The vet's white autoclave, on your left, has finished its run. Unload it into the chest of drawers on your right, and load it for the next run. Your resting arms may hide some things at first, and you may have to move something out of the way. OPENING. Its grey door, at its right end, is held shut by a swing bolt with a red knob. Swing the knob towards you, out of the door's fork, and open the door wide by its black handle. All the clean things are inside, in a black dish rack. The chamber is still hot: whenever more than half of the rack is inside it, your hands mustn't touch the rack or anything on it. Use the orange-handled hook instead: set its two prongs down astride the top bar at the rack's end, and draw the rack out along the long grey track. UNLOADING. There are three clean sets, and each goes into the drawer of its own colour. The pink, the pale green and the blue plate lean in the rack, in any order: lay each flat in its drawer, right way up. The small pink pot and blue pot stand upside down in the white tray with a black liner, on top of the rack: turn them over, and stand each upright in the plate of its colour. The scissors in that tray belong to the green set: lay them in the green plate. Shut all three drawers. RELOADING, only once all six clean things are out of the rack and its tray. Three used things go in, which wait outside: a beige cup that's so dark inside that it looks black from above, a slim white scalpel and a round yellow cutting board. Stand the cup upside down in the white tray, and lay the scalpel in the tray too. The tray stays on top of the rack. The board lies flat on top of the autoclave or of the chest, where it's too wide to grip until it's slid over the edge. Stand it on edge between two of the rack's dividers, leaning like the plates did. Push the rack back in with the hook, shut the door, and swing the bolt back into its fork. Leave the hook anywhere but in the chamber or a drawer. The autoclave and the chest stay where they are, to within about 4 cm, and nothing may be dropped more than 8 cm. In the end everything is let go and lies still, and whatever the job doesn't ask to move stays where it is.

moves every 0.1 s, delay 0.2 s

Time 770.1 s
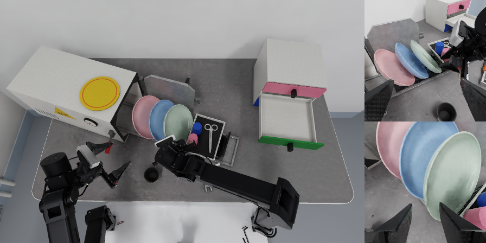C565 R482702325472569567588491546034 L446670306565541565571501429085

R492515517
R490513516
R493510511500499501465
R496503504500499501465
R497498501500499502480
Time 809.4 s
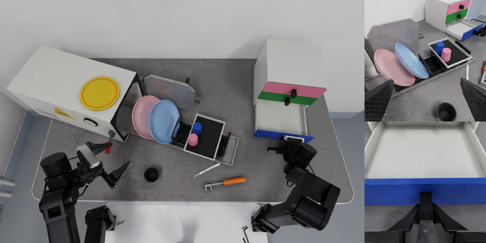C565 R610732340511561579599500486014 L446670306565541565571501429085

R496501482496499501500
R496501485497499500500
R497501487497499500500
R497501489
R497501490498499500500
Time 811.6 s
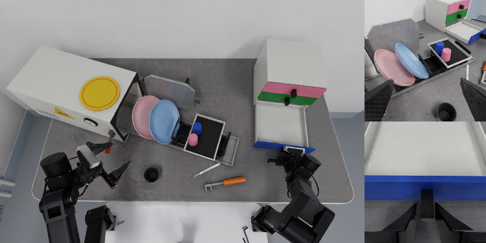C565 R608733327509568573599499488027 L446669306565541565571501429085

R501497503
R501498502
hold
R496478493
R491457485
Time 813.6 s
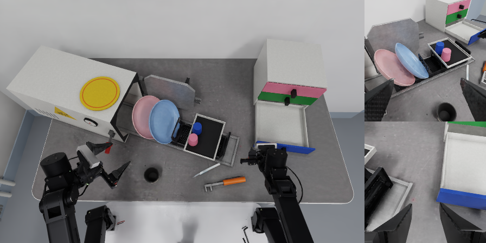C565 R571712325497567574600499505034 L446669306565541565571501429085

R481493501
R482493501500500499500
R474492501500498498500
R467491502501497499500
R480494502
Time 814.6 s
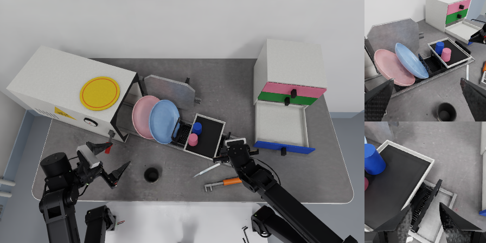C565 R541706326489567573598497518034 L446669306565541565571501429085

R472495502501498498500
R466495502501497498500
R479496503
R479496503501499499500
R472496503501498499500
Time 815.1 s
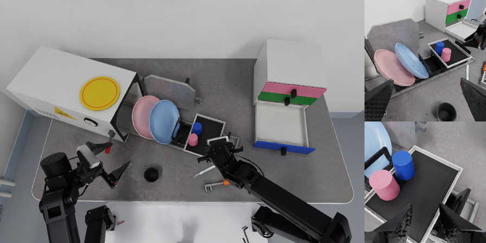C565 R526704326485567572597496524034 L446669306565541565571501429085

R465497503501497499500
R478497503
R478497503502499499500
R472497503502498499500
R465497503501497499500
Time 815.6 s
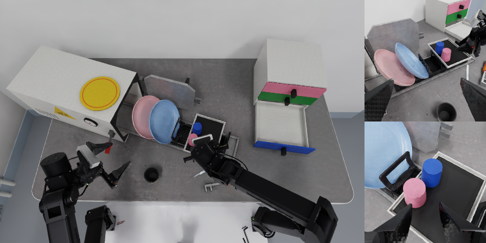C565 R513703327481568571596496529034 L446669306565541565571501429085

R478497503
R479498502501498498500
R473499503502497498500
R466499502501496498500
R478499502501498498500
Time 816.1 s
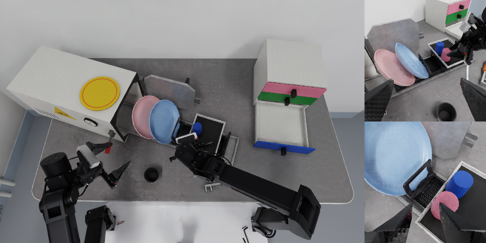C565 R498702328477567570594496535034 L446669306565541565571501429085

R478499502502498498500
R472499503501497497500
R467499502501496497500
R479500501501498497500
R483502500501498497500
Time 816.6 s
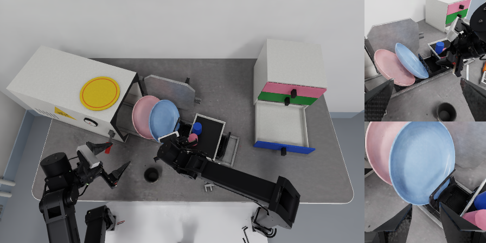C565 R483702329473567569591496540034 L446669306565541565571501429085

R484501502501498497500
R485501502501498497500
R488501501501499497500
R490502500
R493502501501499498500
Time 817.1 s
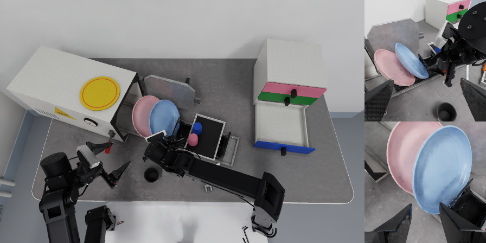C565 R473701329470567568590495544034 L446669306565541565571501429085

R495502502
R494501502
R493501501501499498500
R494502500501499497500
R497503500501499497500
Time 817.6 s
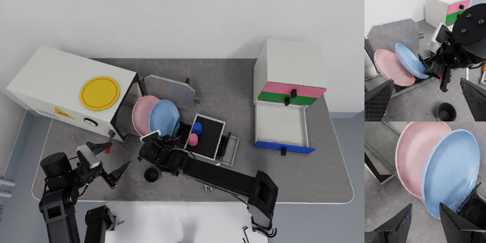C565 R468701329469567568589495545034 L446669306565541565571501429085

R500503500
R501502501
R501502501
R501503500
R502503500
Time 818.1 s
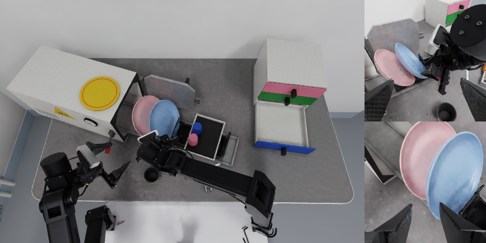C565 R467701329469567567588494546034 L446669306565541565571501429085

R502502501
R501501501
hold
hold
R497509511
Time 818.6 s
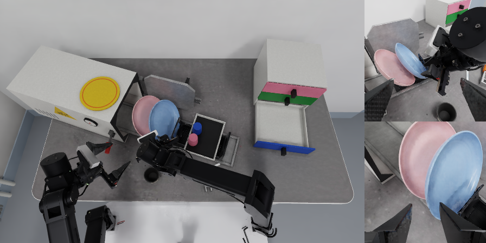C565 R467702329470567568588493547034 L446669306565541565571501429085

R493518522501501501500
R492519523
R492516520
R489513518
R492509511500499502465
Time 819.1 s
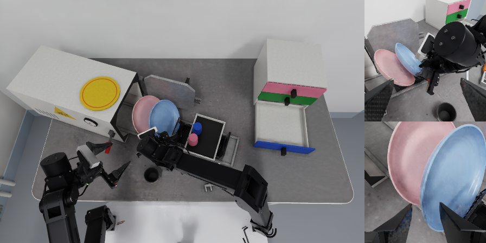C565 R466708336472567569589491545034 L446669306565541565571501429085

R497503504500500501465
R497498500500499501480
R502500502500501500495
R502500503500501500495
R502500503500501500495
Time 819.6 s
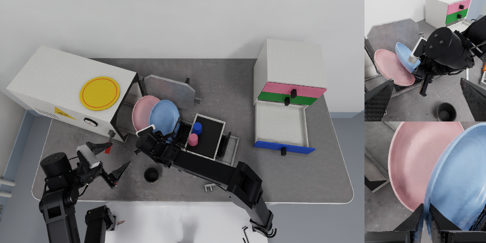C565 R463711339470566568588493546005 L446669306565541565571501429085

R497486504
R492472505
R489463505
R490464504
R489467502
R488468502
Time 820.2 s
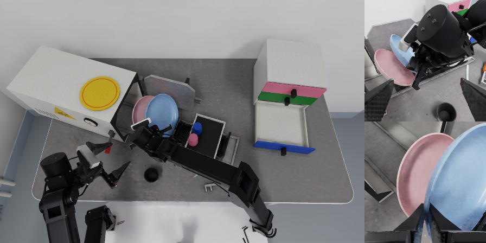C565 R459700342470566569589494545004 L446669306565541565571501429085

R493481500
R498495499
R499502498
R498501499
R497498499
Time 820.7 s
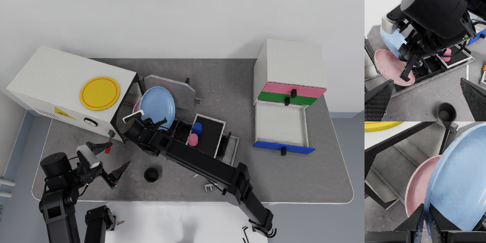C565 R456691343471567568589492545004 L446669306565541565571501429085

R497498499
R498498499
R499498500
hold
hold
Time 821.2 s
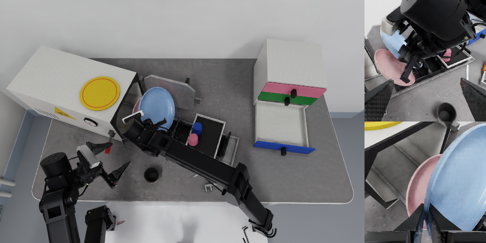C565 R456691343471567568589493546004 L446669306565541565571501429085

hold
R512491496499500498496
R524483493497500496496
R532478490496500495496
R522486494497500497496
R521489492496499497496
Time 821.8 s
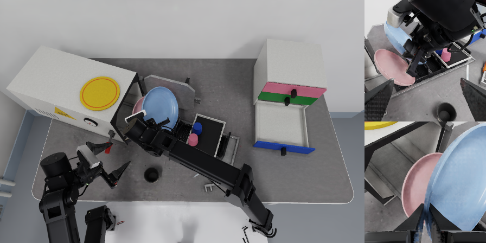C565 R461687341473569568589491545004 L446669306565541565571501429085

R526488490495499495496
R532482489495499495496
R521486493497499497496
R522490493496498496496
R528490491494498494496
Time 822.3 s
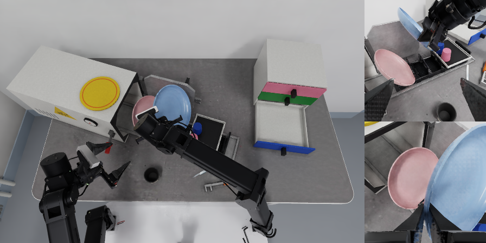C565 R473679338477573565589489545004 L446669306565541565571501429085

R536485489494499494496
R539488491494499494496 L512506507497498502500
R539495491493498493496 L524511514494496504500
R540500492493498492496 L526512521493492504500
R525501494495498494496 L513507517496491502500
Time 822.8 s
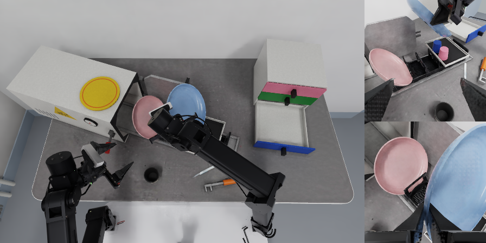C565 R487673335482579559588486546004 L451671307565544562569500427085

R524504496495498495496 L513507517495491503494
R530508496493498494496 L521509518494493504494
R538509496493499493496 L526512521494492505500
R526505497495499495496 L515506515497493503500
R523507496495498495496 L516504515497493502495
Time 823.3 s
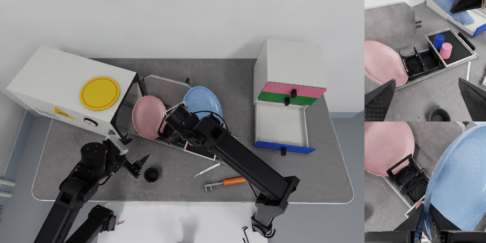C565 R502674334490585552586481548004 L462677314557556561574498433080

R529511497494498495496 L523505518496494503495
R537513497493498494496 L528510520494493504500
R524507498495498496496 L516506514497494503500
R522508497495498496496 L516505514497494502495
R528511496493498495496 L523506517496494503495
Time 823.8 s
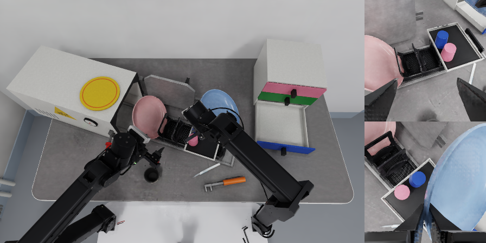C565 R516679334498589546584477549004 L472683321548565559579497439076

R537512497493498493496 L529511519494494505500
R524507497495498496496 L517508513496495503500
R522508496495498496496 L516507512496495503495
R528511497493498495496 L522509515495494504495
R536512497493498494496 L528514517493494506500
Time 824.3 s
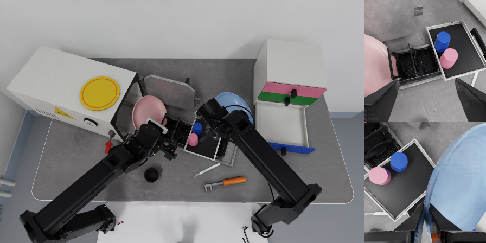C565 R529683334505592539581474552004 L483687327540573556583497444070

R524508496495498496496 L516509511496495504500
R522507496495498496496 L516509512496495504495
R528510497494498495496 L522510516495494505495
R536512497493499494496 L528516517493494506500
R523507496495498497496 L515512510495495505500
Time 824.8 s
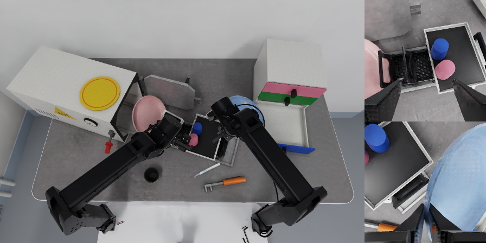C565 R542688334513594532579471554004 L494691334532579552587497450064

R522507497495498497496 L515511510495495505495
R529509497494498495496 L521511515494494505495
R536512497493499494496 L527517516493494506500
R523507497495498496496 L514514509495496506500
R522506498495498496496 L502508503498498504500
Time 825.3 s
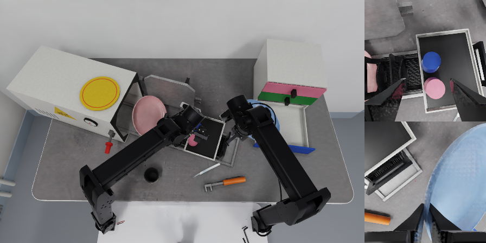C565 R557693334521595524576469557004 L506695341524586545590498457058

R529509498494498495496 L497502501
R537512497493499494496 L498502502
R523508497495499496496 L498502502
R521508498495498496496 L499502503
R528511498494498495496 L499502502
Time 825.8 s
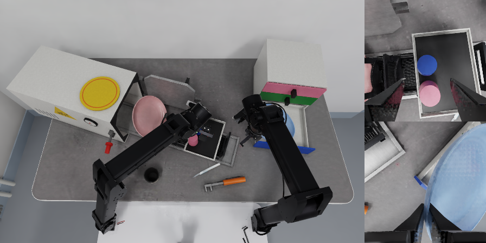C565 R572697334529594517574467559004 L509698342520588542591499458058

R534513498493499494496 L499503501
R523508498495499496496 L500502500
R517507498496498497496
R516507498496499498496
R516507498495499498496
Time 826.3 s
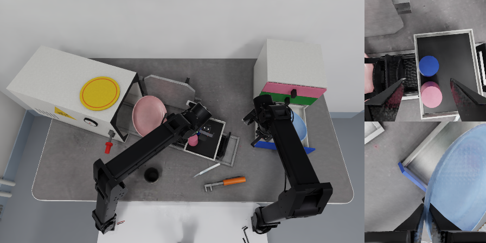C565 R584702334536593511570465562004 L509698342519588543591500459058

R514505497496499498496
R511504497496499498496
R508503497497499499496
R507503497
R506503497497500499496
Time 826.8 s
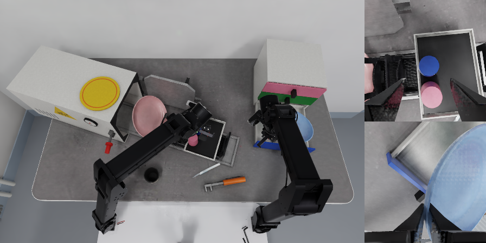C565 R591704335540591507568465564004 L509698342519588543591500459058

R506503497497500499496
R507504497
R504502498
R501501497
R499501497
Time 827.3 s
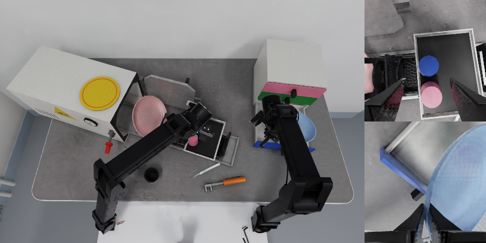C565 R594705335542591506568464565004 L509698342519588543591500459058

R499501497
R499501497
R499501497
R499501497
R499501498
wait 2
R498512505498503498496
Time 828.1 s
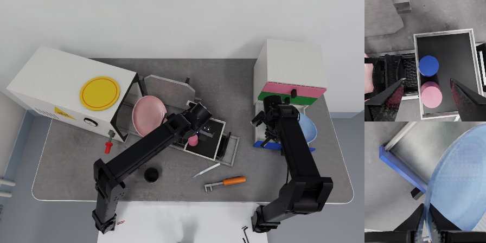C565 R594705334542591505568465565004 L509698342519588543591500459058

R498524510496507497496
R498529514497510495496
R499527516500511494496
R500524520506510495496
R501523523511510495496
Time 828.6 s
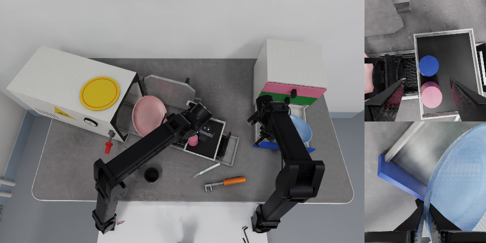C565 R593715337544590496572467562004 L509698342519588543591500459058

R502522526514509495496
R502521524514508495496
R502513518511506496496
R502512513510505497496
R501513509509504497496
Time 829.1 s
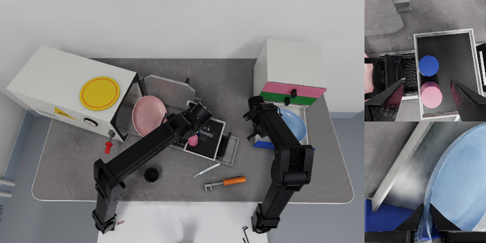C565 R593726347549587503576455547004 L509698342519588543591500459058

R501513508508503497496
R501510508507503497496
R502507507506502497496
R502506505505502498496
R502506504505501498496
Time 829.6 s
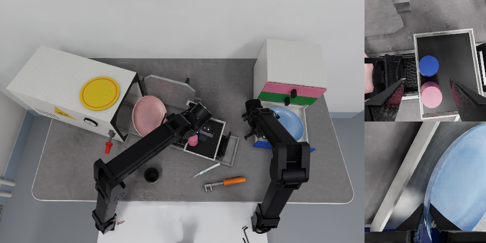C565 R593732350551585510577449538004 L509698342519588543591500459058

R502507503505501498496
R501507503504501498496
R499506502
R499504501
R499503500
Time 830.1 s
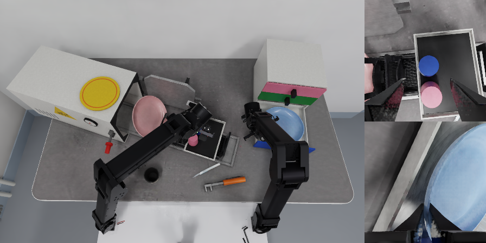C565 R593735351553583515576445534004 L509698342519588543591500459058

R499502500
R499502500
R499502500
R499502500
R499502500
R499502500
R499502500
hold
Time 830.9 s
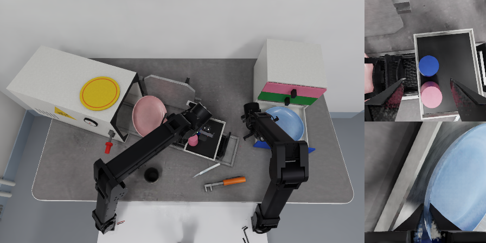C565 R593735351554583515576444533004 L509698342519588543591500459058

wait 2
R500501499500500501518 L502514505
R500501499500500501518 L505528510
R500500500500500500512 L506536514
L507532516
L508527516
L505516510501500499494
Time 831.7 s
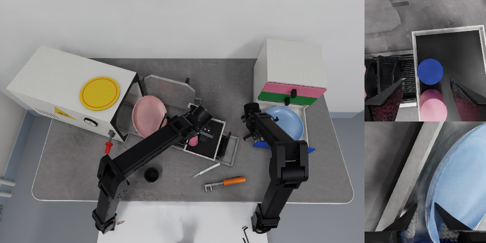C565 R593736351553583515577445533020 L510709346518589543591501460058

L502506504500500499494
L501499501500500499487
L501499501500500499487
L501499501500500499487
L499500501500500500487
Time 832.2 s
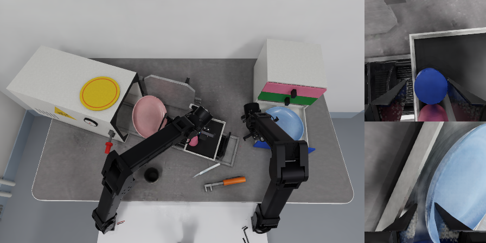C565 R593736351553583515577445533020 L511715348518588543592501460045

L498500501500500501487
L498500501500500500494
L498500501500500500494
R492483498 L496487498500500500494
R484467496 L493475495500500501504
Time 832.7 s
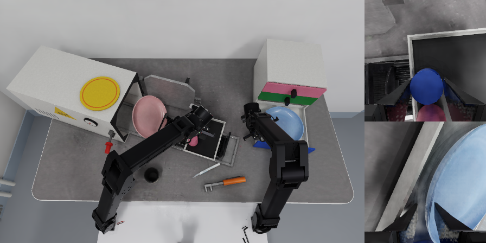C565 R593736351553583515577445533020 L512714348519588543591500459040

R485455495 L486464488
R492453493 L480460482
R499471493 L488476486
R502489495 L497492493
R504499497 L502502496
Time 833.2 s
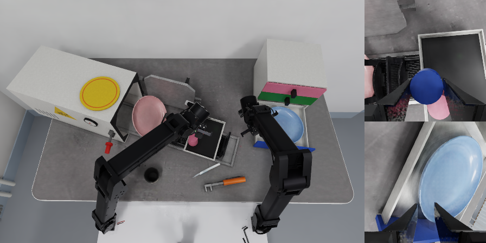C565 R587720351552584516577446534020 L506701345518588544592501460040

R504498499 L503502497
R504498499 L503501497
R504498499 L503501497
R504499500 L502500498
R503499500
hold
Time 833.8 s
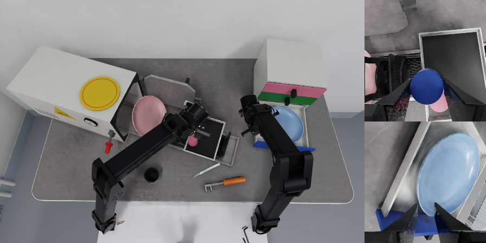C565 R587719350553584515577446534020 L506701344518588543591501460040

hold
hold
R495493496504497507505 L506497498496499493500
R490486491508495513505 L510494496491499487500
R485481491511493517507 L512491496488499483500
R485482492512492518505 L513490497488498483500
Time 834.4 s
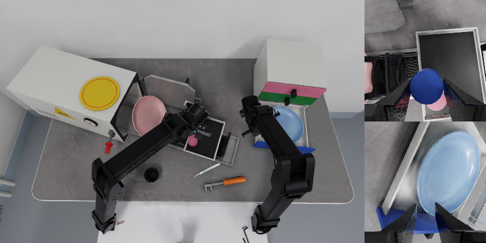C565 R586717348549585518579448533023 L508700343522589540591495460040

R484484492511491519506 L513491496488498483500
R483483493511491519505 L514492495488499483500
R483482493511491518507 L514491496488499482500
R483481492512490518505 L514490497488499482500
R483481492512490519506 L514489497488499482500
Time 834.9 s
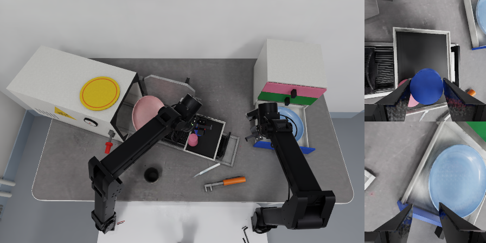C565 R581708343521590537588466533034 L513697341545586523587464467040

R482480492512490519500 L514488496488498482500
R482480492512490518507 L514488496488498482500
R482479491513490518505 L514487497489499481500
R482479491513491518507 L514486497489499481500
R482478492513490518505 L514485497489499481500
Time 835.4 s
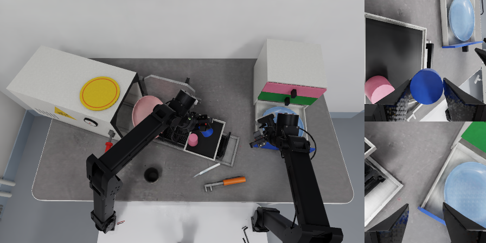C565 R575700337491584554591486538043 L520694339566574508574436481040

R482477492513490518506 L514484497489499481500
R482477490513490518505 L514484497489499481500
R482476490514490518507 L514484497489499481500
R482476490514490518505 L514484497489499481500
R482475489514490518506 L513483498489499481500
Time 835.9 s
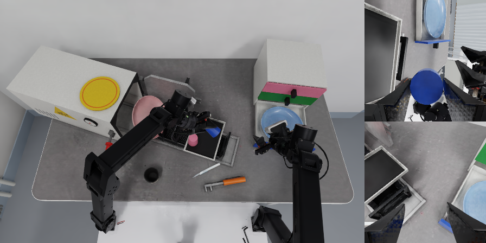C565 R569691332463566565589505546054 L526690337584554498554416498040

R482475489514490518505 L513482498490499481500
R482475488514490518507 L512481498490498481500
R483475488514491518505 L513481497490499481500
R484474487514491518506 L513480496490499480500
R485473487514491518500 L513481496489499480500
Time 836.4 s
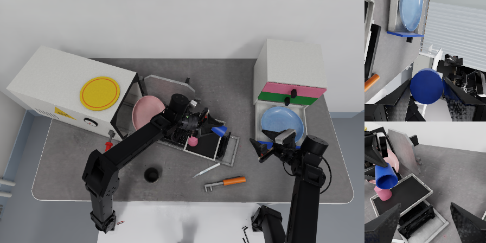C565 R563682327439539569579519558064 L532686335596528493529406518040

R485473487513490518507 L512484497489499481500
R485474487513491517505 L511484497489499482500
R489481490509493510500 L507487497494500488500
R494486494506496504500 L507487498494499487500
R497494497502498501500 L508488499491498485500
